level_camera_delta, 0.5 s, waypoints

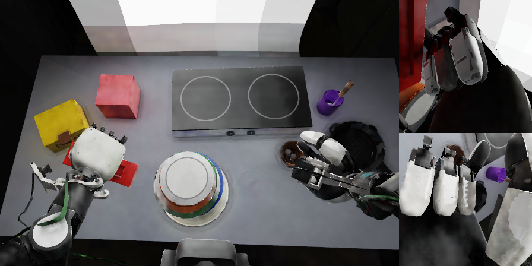R 210 642 223, -8 16 98, -2 -99 16, 23, tips 44 96 66, 46 47 72, 26 75 5, 39 74 -10, 51 73 -28. L -252 662 181, -10 99 12, 33 -8 94, 53, tips 17 -111 79, 18 -32 81, 18 -73 13, 35 -73 3, 51 -72 -7. Camera 870, -3 93 36, 100 4 0

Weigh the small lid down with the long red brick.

R501500502500500500506t500500500i500500500 L629450513499551494457t500500500m500500500
